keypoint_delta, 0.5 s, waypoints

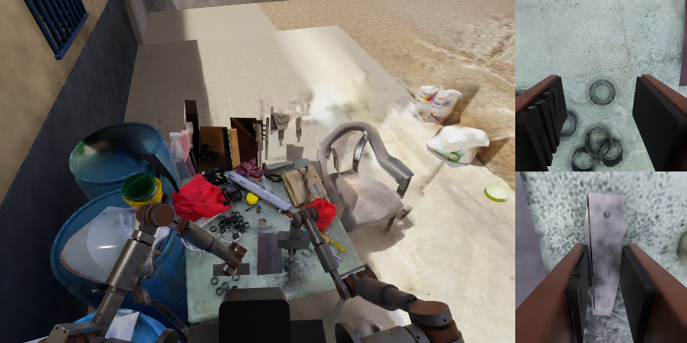R 147 1221 613, 0 100 2, 100 0 -3, 18. L -122 1164 493, -2 92 38, 100 1 4, 39. Camera 1256, -1 73 68, 100 2 0

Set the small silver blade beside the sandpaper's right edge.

R499515500505500498496500498 L500500499496501500505501500
